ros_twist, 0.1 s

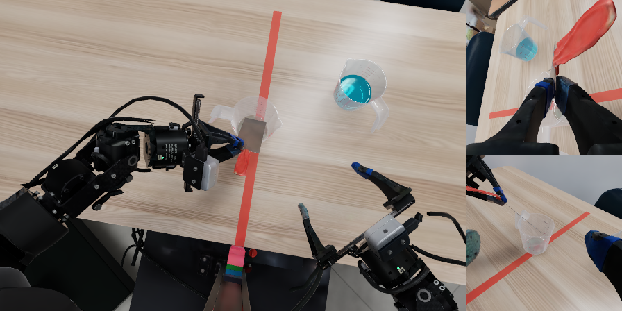R 215 -121 222, 69 71 -15, 73 -69 6, 93. L 263 24 173, 29 -87 -41, -81 1 -59, 1. Camera 144 9 758, 17 4 -99, 19 -98 -1

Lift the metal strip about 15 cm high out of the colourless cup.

right_twist: {linear: {x: 0.013, y: 0.000, z: -0.013}, angular: {x: 0.09, y: -0.06, z: -0.09}}
right_gripper: {position: 0.093}
left_twist: {linear: {x: -0.027, y: 0.002, z: 0.106}, angular: {x: 0.01, y: -0.05, z: -0.02}}
left_gripper: {position: 0.000}
